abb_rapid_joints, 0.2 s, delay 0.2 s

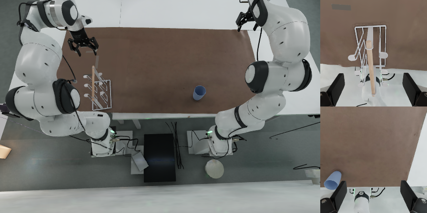R joints -5 -1 -4 -86 -5 77 -7, 502 -488 372, -17 -5 -98, 2 -100 5, 88. L joints -3 -19 3 -116 0 84 -2, 390 440 292, -27 -2 -96, 8 -100 0, 88. Camera -239 26 1065, 36 -1 -93, -1 -100 1
T_ROB_R: MoveAbsJ [-4.7,-1.2,-3.6,-86.1,-4.6,77.3,-7.4], vmax, fine, tool0;
T_ROB_R: g_MoveTo 87.8;
T_ROB_L: MoveAbsJ [-3.2,-18.9,2.6,-116.4,-0.4,84.2,-2.1], vmax, fine, tool0;
T_ROB_L: g_MoveTo 88.3;

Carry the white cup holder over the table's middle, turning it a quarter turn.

T_ROB_L: MoveAbsJ [-2.4,-29.6,2.7,-130.0,-0.3,84.9,-3.3], vmax, fine, tool0;
